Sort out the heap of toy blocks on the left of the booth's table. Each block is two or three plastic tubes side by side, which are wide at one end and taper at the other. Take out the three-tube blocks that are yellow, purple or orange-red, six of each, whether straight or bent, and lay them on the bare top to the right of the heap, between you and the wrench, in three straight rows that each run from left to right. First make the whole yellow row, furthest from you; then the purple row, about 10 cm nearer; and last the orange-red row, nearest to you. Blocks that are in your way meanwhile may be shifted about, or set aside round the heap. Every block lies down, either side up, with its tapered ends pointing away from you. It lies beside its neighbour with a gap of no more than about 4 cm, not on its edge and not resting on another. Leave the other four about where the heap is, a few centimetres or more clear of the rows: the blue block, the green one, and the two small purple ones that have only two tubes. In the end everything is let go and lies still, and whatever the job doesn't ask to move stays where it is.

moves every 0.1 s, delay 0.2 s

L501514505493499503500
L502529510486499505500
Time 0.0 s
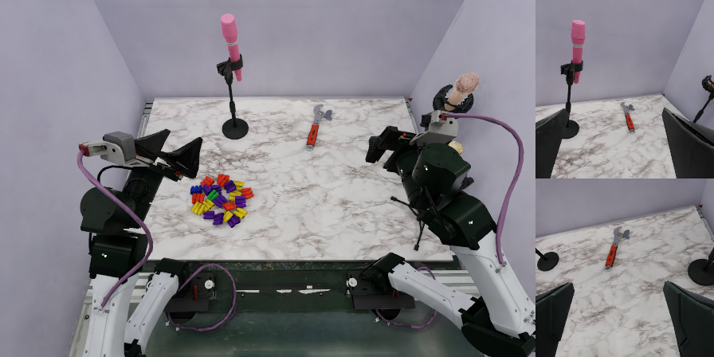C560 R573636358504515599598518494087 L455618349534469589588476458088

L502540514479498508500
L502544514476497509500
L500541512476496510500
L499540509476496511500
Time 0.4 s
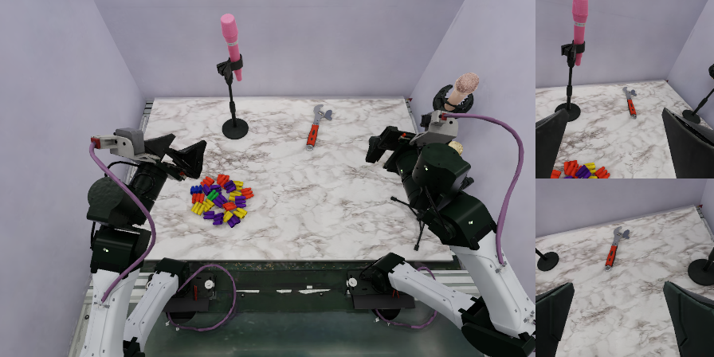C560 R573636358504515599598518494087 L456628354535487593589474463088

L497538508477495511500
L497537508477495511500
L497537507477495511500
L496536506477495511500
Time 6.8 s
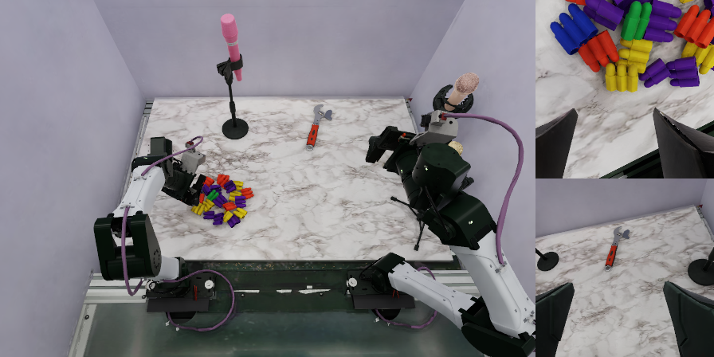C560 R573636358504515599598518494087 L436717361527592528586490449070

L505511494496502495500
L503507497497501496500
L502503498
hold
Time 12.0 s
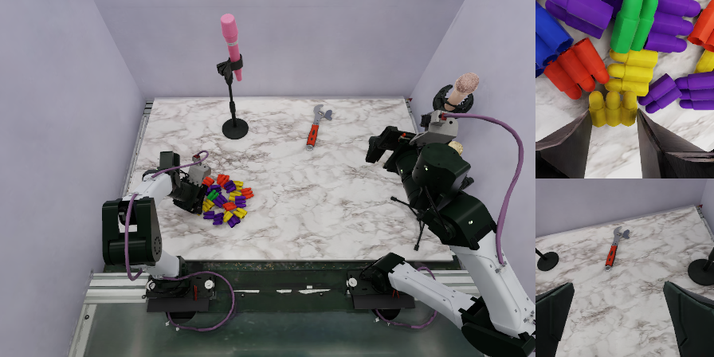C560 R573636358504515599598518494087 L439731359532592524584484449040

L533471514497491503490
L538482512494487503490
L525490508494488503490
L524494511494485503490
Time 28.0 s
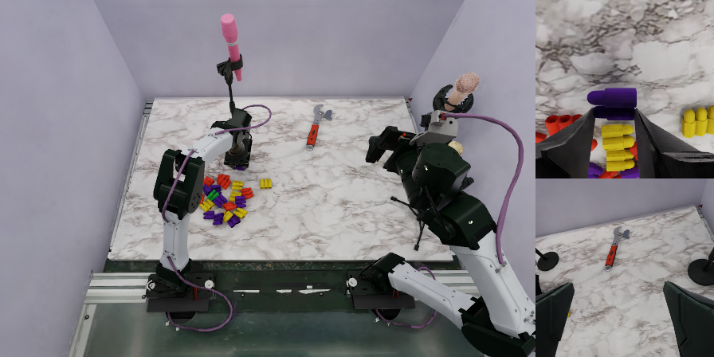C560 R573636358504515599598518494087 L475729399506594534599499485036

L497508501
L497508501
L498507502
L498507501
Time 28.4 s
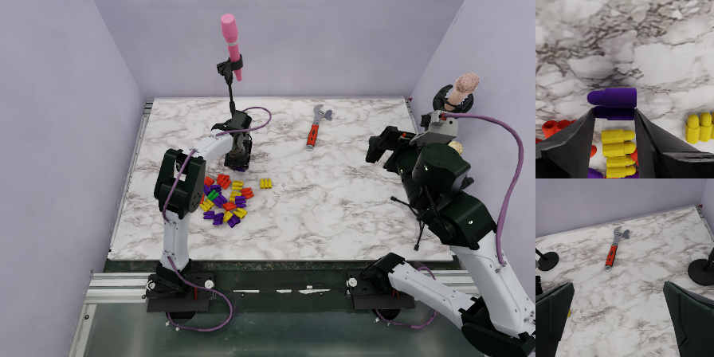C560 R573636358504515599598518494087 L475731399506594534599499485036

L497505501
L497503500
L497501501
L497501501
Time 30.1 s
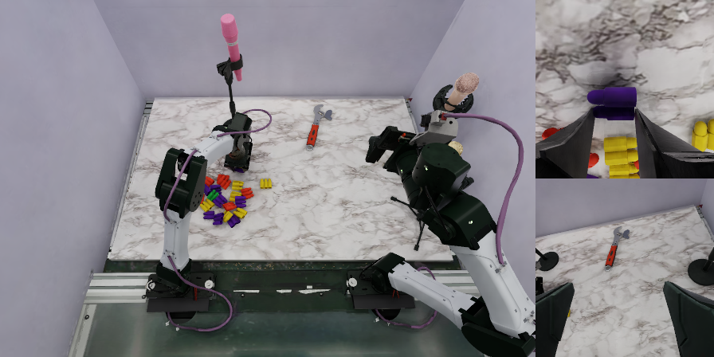C560 R573636358504515599598518494087 L474733400505594534599501483050

L500491502
L501483504
L501471502500501500500
L501460502500502500500
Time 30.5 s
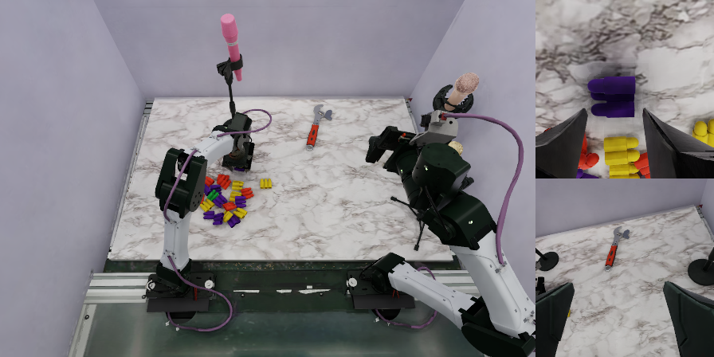C560 R573636358504515599598518494087 L474733399505594533599501483051

L500465497498510500500
L498470491496517500500
L498477487496523499500
L499479486496527498500
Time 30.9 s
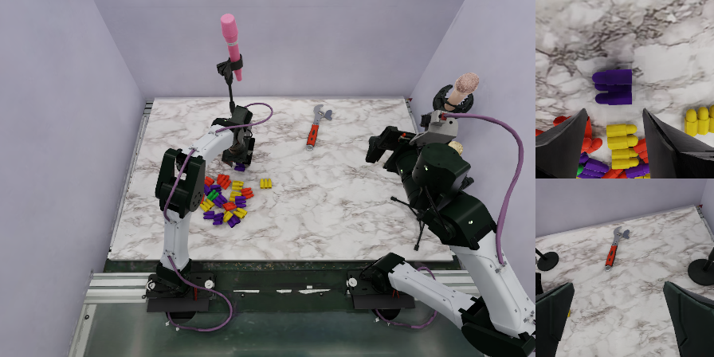C560 R573636358504515599598518494087 L474726400505595532597503477051

L500478487497528497500
L500476489498529495500
L500475490499529494500
L501473490500529493500
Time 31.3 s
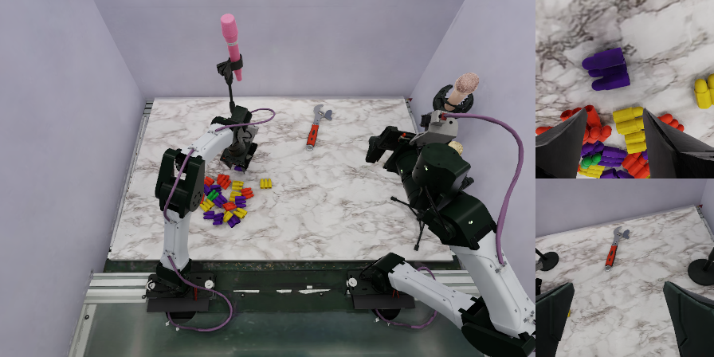C560 R573636358504515599598518494087 L473727396510597523589501454051

L501472490501529492500
L502472490502530491500
L502473489503530491500
L501475487502530491500
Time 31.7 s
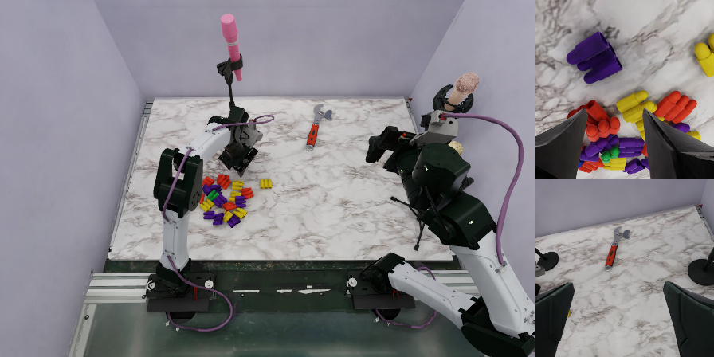C560 R573636358504515599598518494087 L473726393518597515573497432051

L501478485502530490500
L501481483501530490500
L501483482501529489500
L502483482502529489500
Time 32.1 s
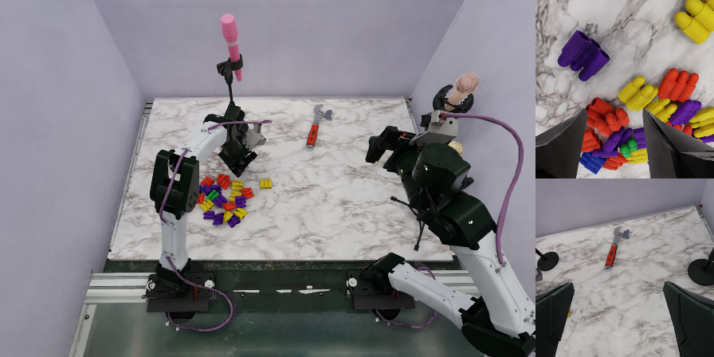C560 R573636358504515599598518494087 L472724391527596510552495415051

L503482482503529488500
L503482482503529487500
L504483482504528486500
L504485483504527486500
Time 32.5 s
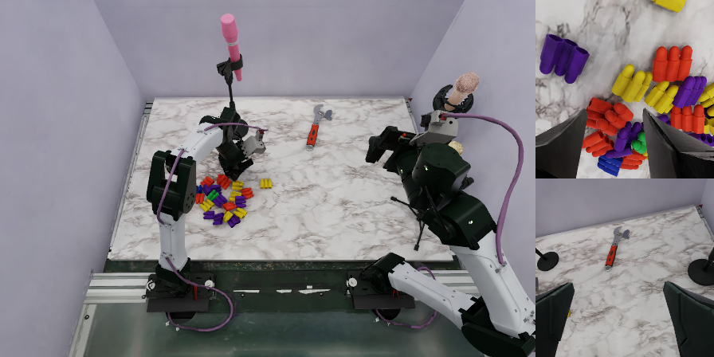C560 R573636358504515599598518494087 L471724388534594503528493404051

L505485485503521487500
L506486487503518488500
L507488488503517488500
L507490487503517488500
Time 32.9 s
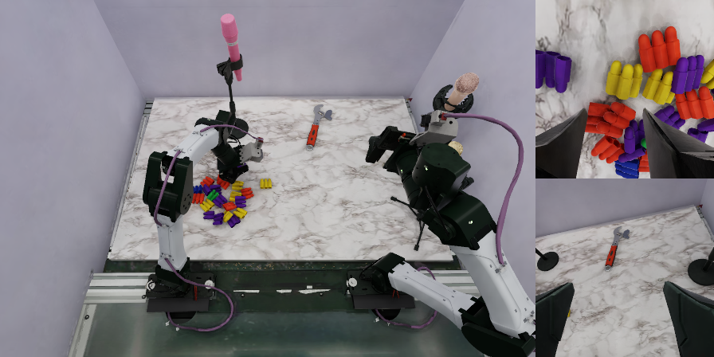C560 R573636358504515599598518494087 L471724386541591498506495400051

L506488490502513489500
L506486492501508490500
L506484493501504492500
L505485492499502493500
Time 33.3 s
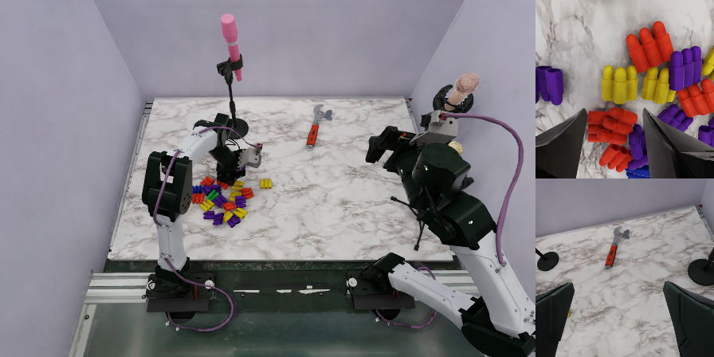C560 R573636358504515599598518494087 L471726385544590494492497400051

L505485492499501493500
L505485492499500493500
L504485492499499494500
L503488494499499496500
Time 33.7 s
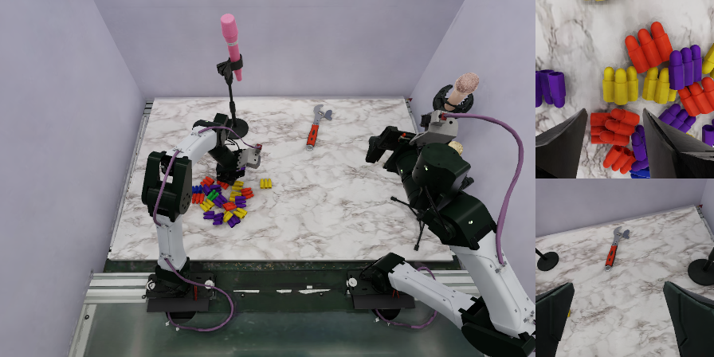C560 R573636358504515599598518494087 L472725384547588493490498401051

L502494496
L501500498
L500503499
L500503501
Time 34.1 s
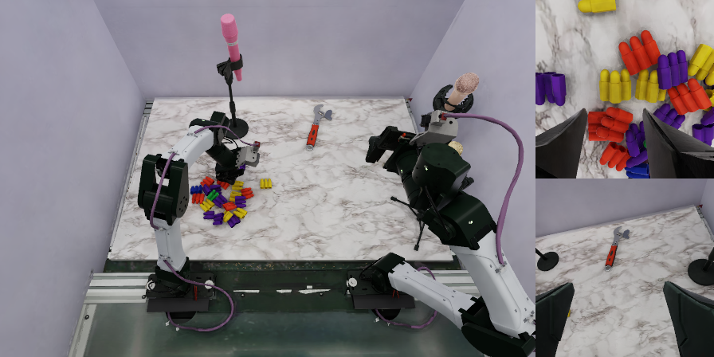C560 R573636358504515599598518494087 L473721383550586493490498400051

L499503501
L499503501
L500503501
L500503501
L499503501
L499503501
L499503501
L500503501
L500503501
L499503501
L500503501
L500503501
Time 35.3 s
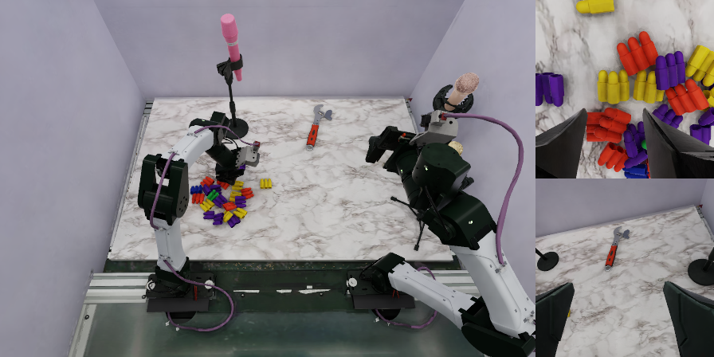C560 R573636358504515599598518494087 L473721382550586493491497400051

L500502501
hold
hold
hold
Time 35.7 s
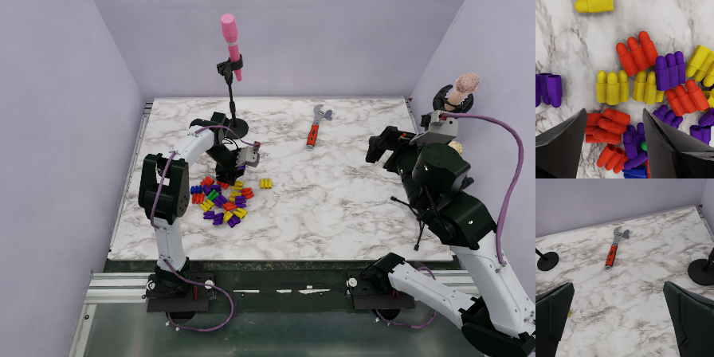C560 R573636358504515599598518494087 L473722383550586493491497400051

L501509504501500501500
L503516507502500500500
L503517507
L503518504
L503516503
L503512502
L503509501
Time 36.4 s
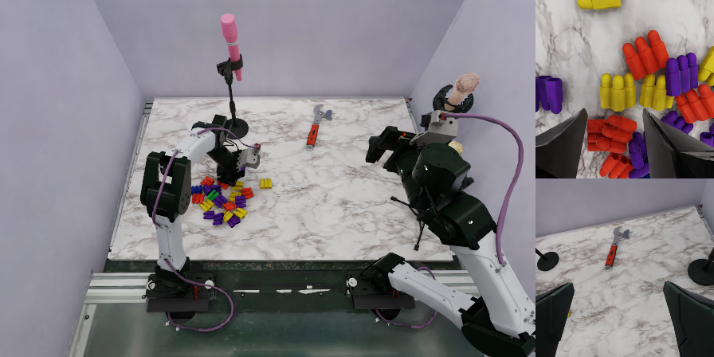C560 R573636358504515599598518494087 L473727384550586494492498400051

L503506500
L503503500
L503503499
L503502498
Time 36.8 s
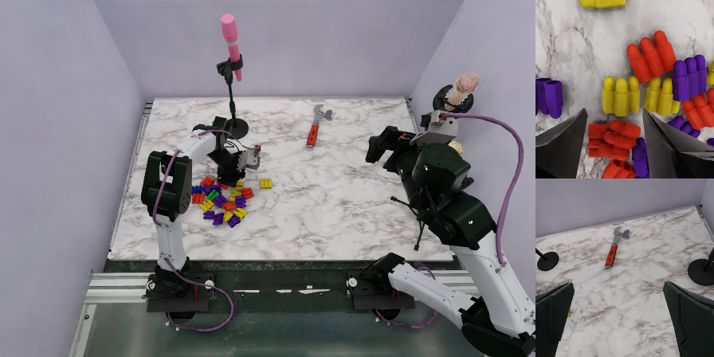C560 R573636358504515599598518494087 L473729385550586495492498400051

L503504498
L503506498
L503508498
L503510499
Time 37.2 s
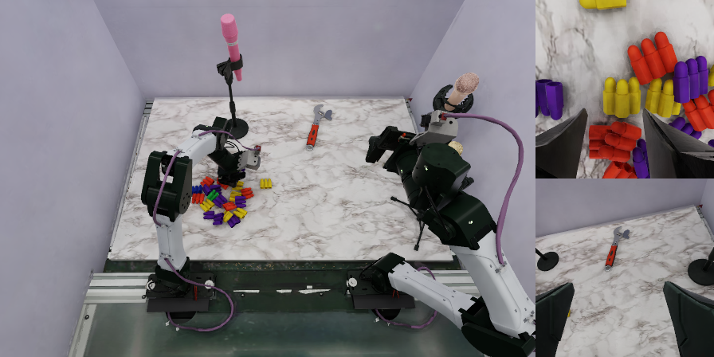C560 R573636358504515599598518494087 L473729384550586495492498400051

L503510499
L503510500
L503509500
L503507501
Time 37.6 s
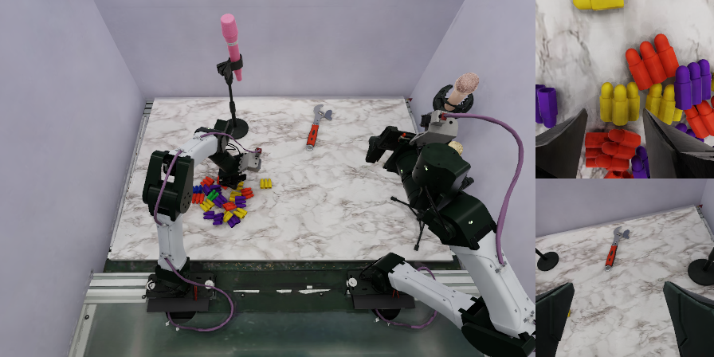C560 R573636358504515599598518494087 L474732384550586494492498400051

L502505501
L502503501
L502502500
L501501499
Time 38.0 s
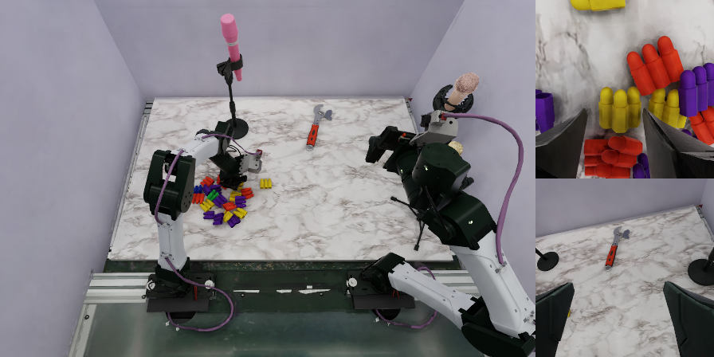C560 R573636358504515599598518494087 L474734384550586494492498400051

L501501499
hold
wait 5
L500500500500500500470
L500500500500500500470
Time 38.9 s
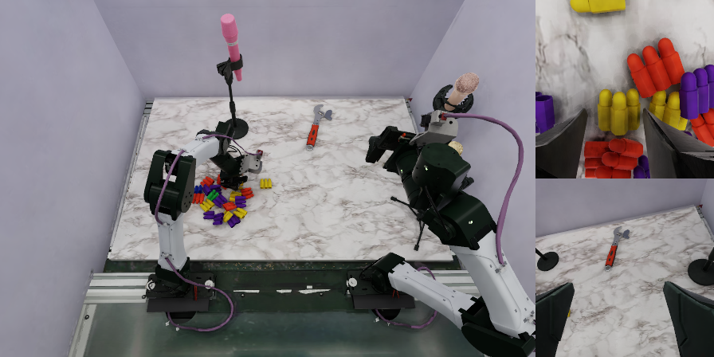C560 R573636358504515599598518494087 L475734384550586494491498400051

L500500500500500500478
L500500500500500500485
L500500500500500500485
L500500500500500500485
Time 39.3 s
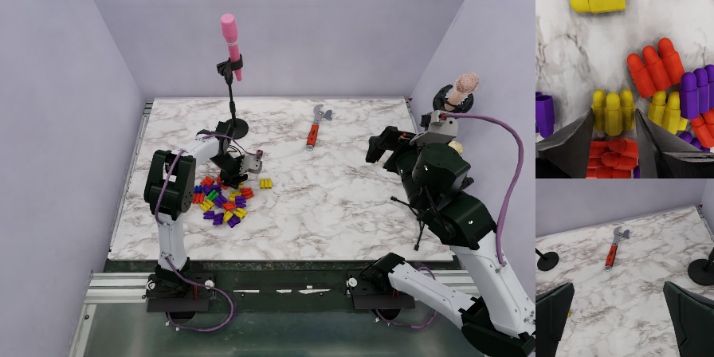C560 R573636358504515599598518494087 L475734384550586494491498400038

L500496500
L500492500
L501483503
L501473506
L504462513
L506454518
L504465512
L501481502
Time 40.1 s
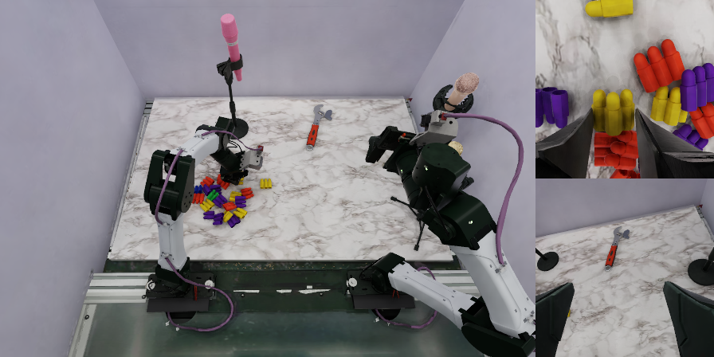C560 R573636358504515599598518494087 L476726388551586497491501400038

L499495492495500502490
L499498493496500501490
L500496496
L500494499
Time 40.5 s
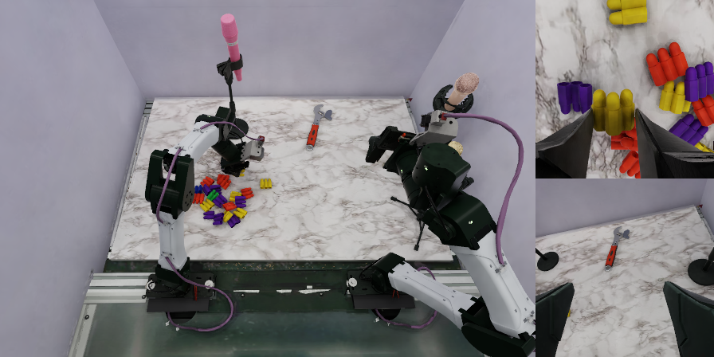C560 R573636358504515599598518494087 L476723389550586496491500400038

L500494500
L500494501
L501495502
L500497501
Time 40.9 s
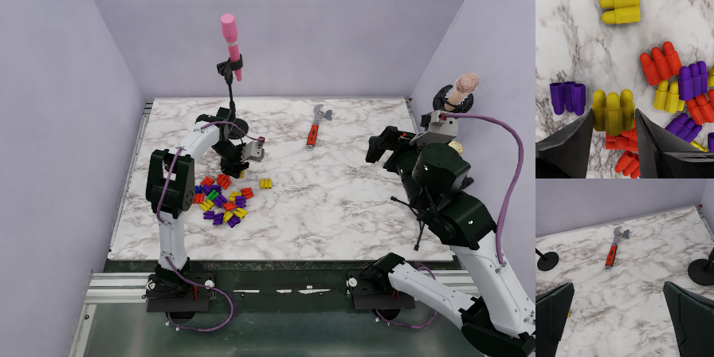C560 R573636358504515599598518494087 L476722389550587494491499400038

L500498501
L500498501
L500498502
L501498501
L500498501
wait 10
L508499499499493503490
L515499499497485506490
L520499498496479508490
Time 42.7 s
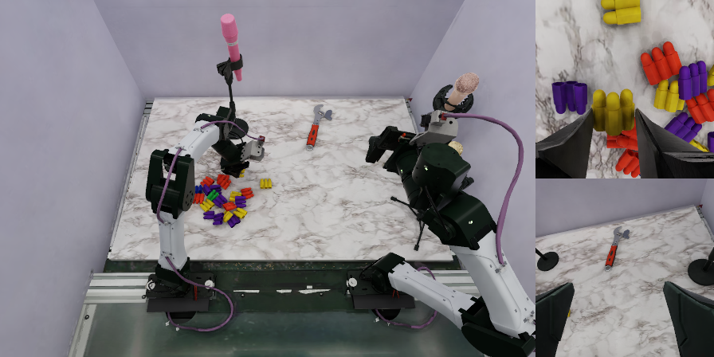C560 R573636358504515599598518494087 L477722388549587495494497400038

L523499499497475509490
L521498503498472509490
L518497506499470509490
L516496507500469509490
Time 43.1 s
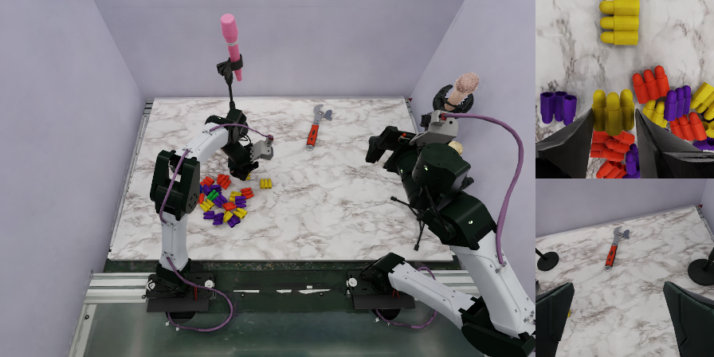C560 R573636358504515599598518494087 L483723386544590497511492401038

L517495508501469509490
L518496509502469508490
L518497509503469507490
L518499509503468507490
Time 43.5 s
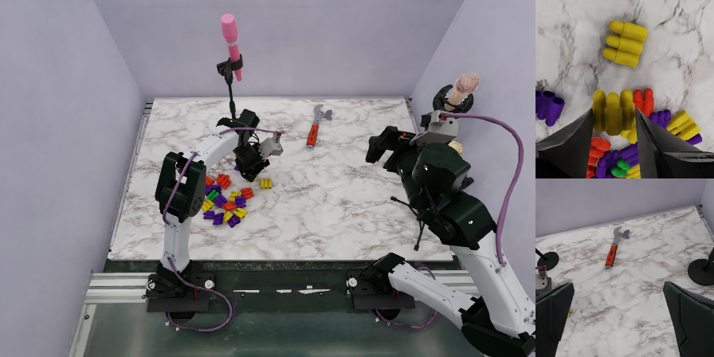C560 R573636358504515599598518494087 L489722385536593505537490407038

L517500509504468506490
L518500510504468506490
L518503510505468505490
L518504510505467505490
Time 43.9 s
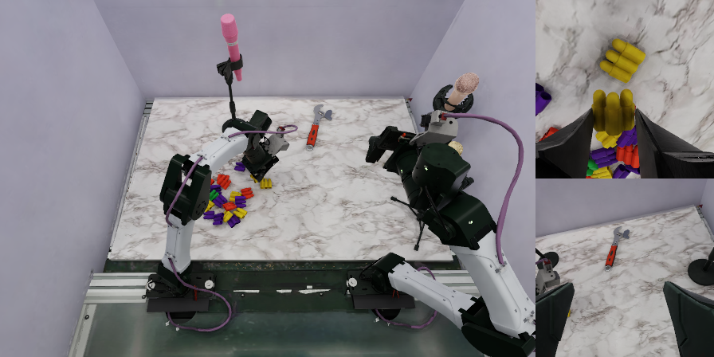C560 R573636358504515599598518494087 L494721384528595513560493421038

L518507510505467504490
L519508510505467504490
L519510511506467503490
L519512511507468503490
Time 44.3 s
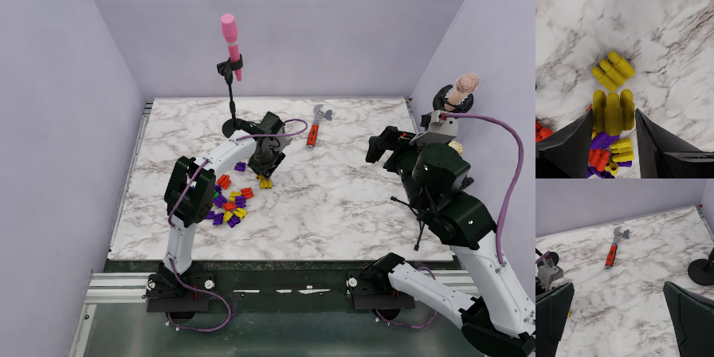C560 R573636358504515599598518494087 L500719384520595523582496443038

L519512510507468503490
L520512511508468502490
L521512511509468501490
L518514510509470501490
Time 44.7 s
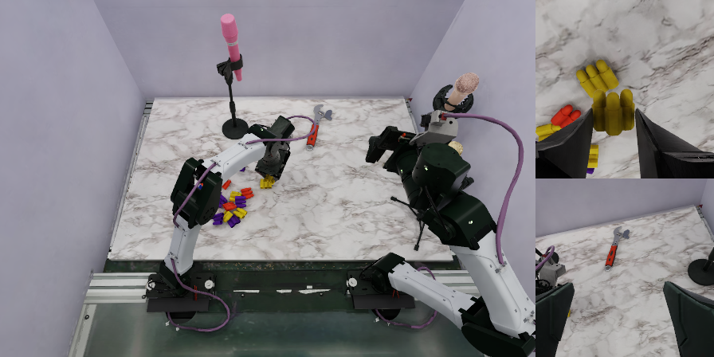C560 R573636358504515599598518494087 L506720383512595530594499467038

L516515511509472501490
L514517513509476501490
L511519513509479501490
L507522513508485502490
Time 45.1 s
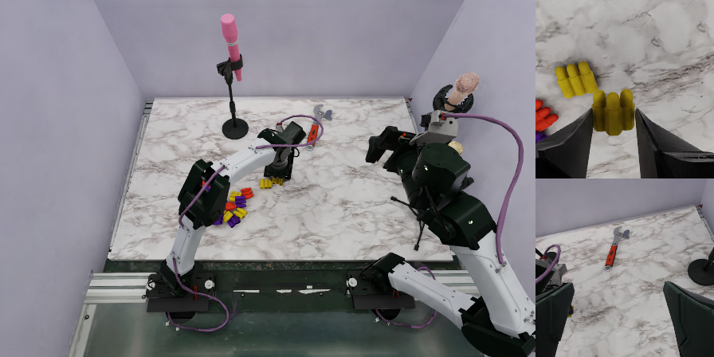C560 R573636358504515599598518494087 L511722382506594535599499487038

L504524513507490502490
L501524511506494503490
L498526509504496504490
L497527507503497505490
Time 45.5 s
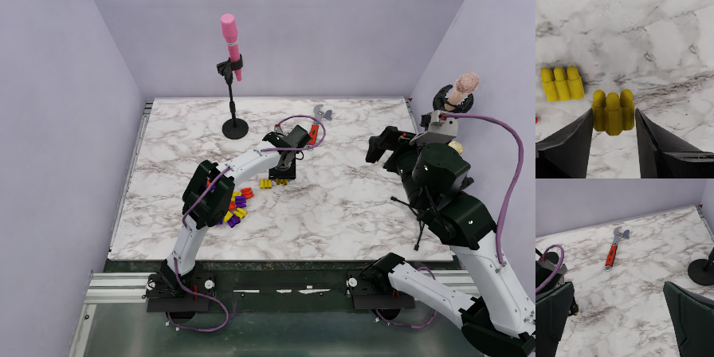C560 R573636358504515599598518494087 L513724384504592539600496497038

L497526507503497505490
L496527506503498506490
L496527505503498506490
L496527505503498506490
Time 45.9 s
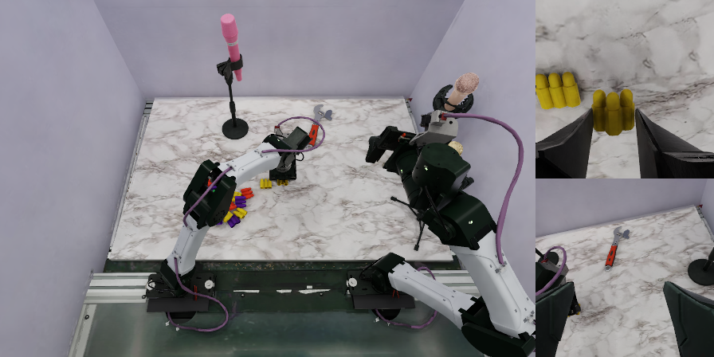C560 R572636358504515599598518494087 L514726384504592539600496498038

L496526505503498506490
L496523505503498505490
L496521504503498505490
L496519504503498505490
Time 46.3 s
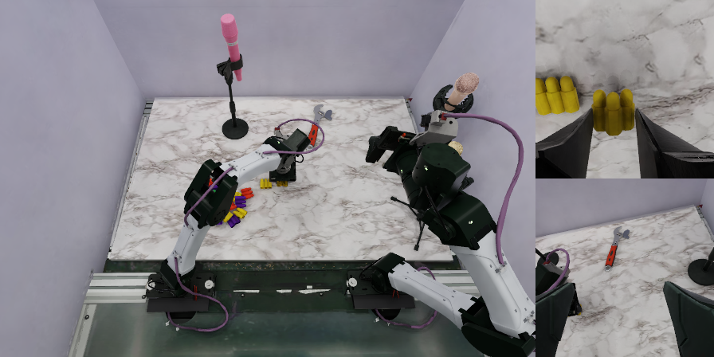C560 R572636358504515599598518494087 L514728385504592540600496498038

L496518504503498505490
L496517504503498505490
L496517504502498506490
L496516503502499505490
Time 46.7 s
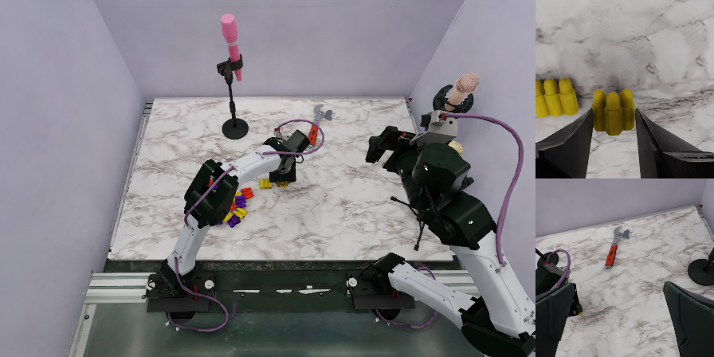C560 R572636358504515599598518494087 L514729385504591540600496499038

L497511502501499504490
L498503502
L500497503
L500497502
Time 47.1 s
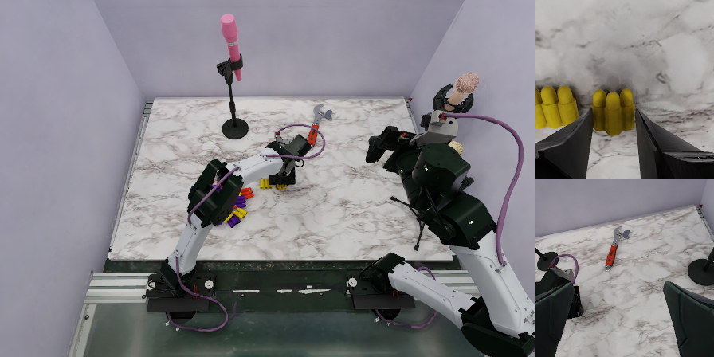C560 R572636358504515599598518494087 L513734385499591541600501500038

L501498501
L501498501
L501498501
L501498501
L501498500
L501498501
L501498500
L501498501
L501498501
L501498500
hold
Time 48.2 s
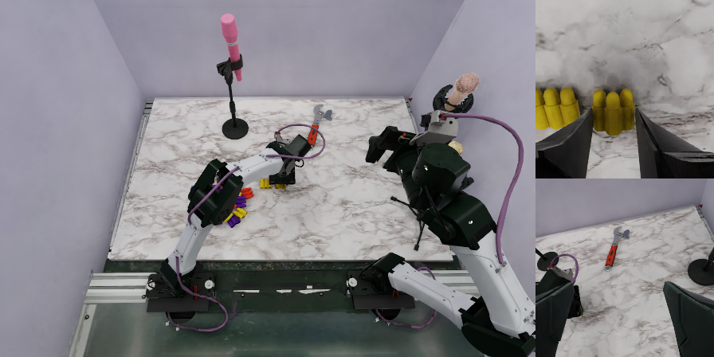C560 R572636358504515599598518494087 L513734385499591542600502500038

hold
hold
L500500499500500500517
L500500499500500500517
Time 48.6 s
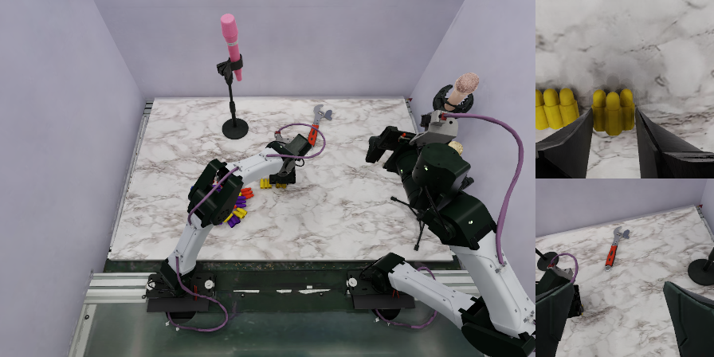C560 R572636358504515599598518494087 L513733386499591542600501500038

L499500499500500500515
hold
L501493501
L502486502
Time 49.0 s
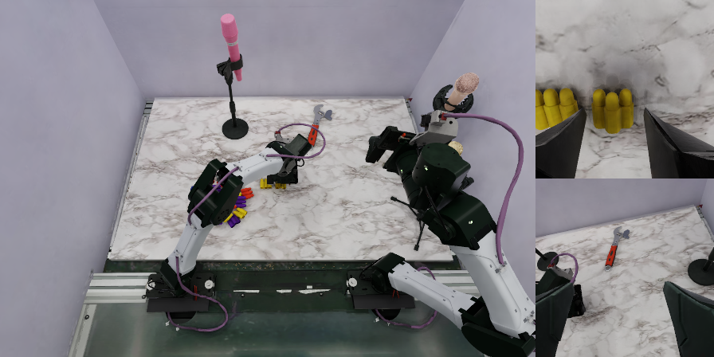C560 R572636358504515599598518494087 L513733386499591542600501500053

L502474502
L500466501
L486469490498497502500
L472473479497494505500
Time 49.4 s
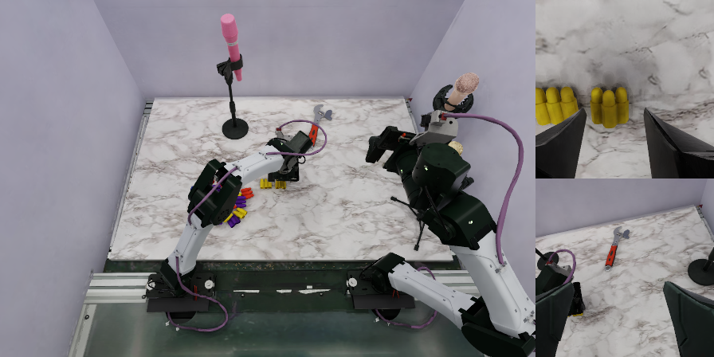C560 R572636358504515599598518494087 L514728387500590543600500500053

L463474472497491506500
L456473469499489506500
L453475471501487507500
L454481474502486508500
